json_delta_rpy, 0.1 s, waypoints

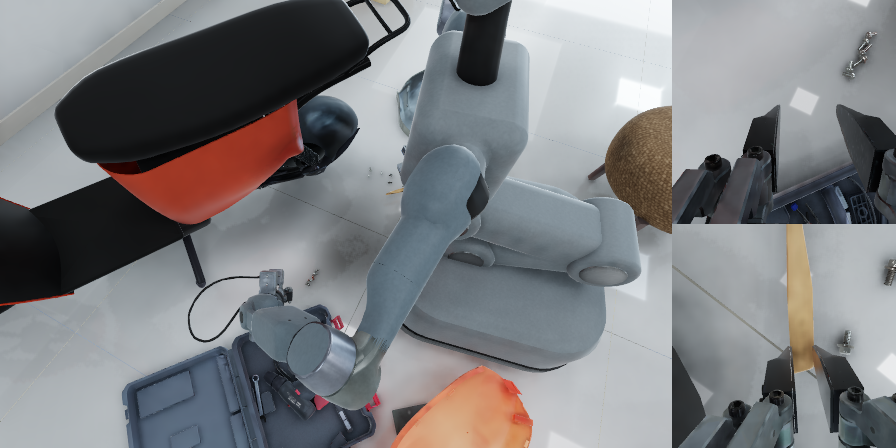R 40 -295 49, 11 6 -99, 52 -85 0, 14. L 360 275 149, 13 -51 -85, -97 -25 0, 36. Camera 94 626 1244, 13 -49 -86, -96 -27 1

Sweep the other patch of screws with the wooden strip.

{"right": {"position": {"x": -18.9, "y": -16.4, "z": -6.1}, "rotation": {"roll": -0.2, "pitch": 0.4, "yaw": 7.9}, "grip": 0.00}, "left": {"position": {"x": 0.7, "y": 0.1, "z": -0.4}}}
